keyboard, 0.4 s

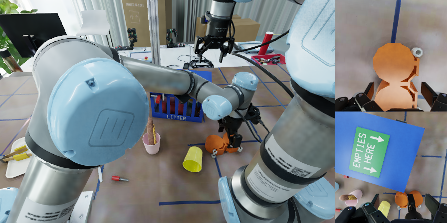R 166 324 633, -6 100 -3, 99 6 10, 84. L 242 601 454, 0 100 0, 19 0 -98, 84. Camera 651, -1 68 73, 100 2 0

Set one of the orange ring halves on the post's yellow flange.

L> d1 f7
